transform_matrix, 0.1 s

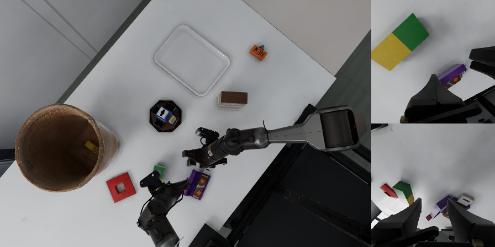R 256 83 58, 12 56 -82, -82 -42 -40, 47. L 262 192 73, -7 -27 -96, -26 -93 28, 0. Camera 335 44 938, 5 -6 -100, -77 -64 0
right matrix: 0.566 -0.815 0.119 0.256 -0.717 -0.417 0.558 0.083 -0.406 -0.402 -0.821 0.058; gripper: 0.047
left matrix: 0.964 -0.255 -0.071 0.262 -0.265 -0.927 -0.266 0.192 0.003 0.276 -0.961 0.073; gripper: 0.000

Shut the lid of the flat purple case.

right matrix: 0.421 -0.907 -0.018 0.232 -0.759 -0.363 0.540 0.072 -0.496 -0.214 -0.841 0.062; gripper: 0.048
left matrix: 0.964 -0.256 -0.070 0.262 -0.265 -0.927 -0.266 0.192 0.003 0.275 -0.961 0.073
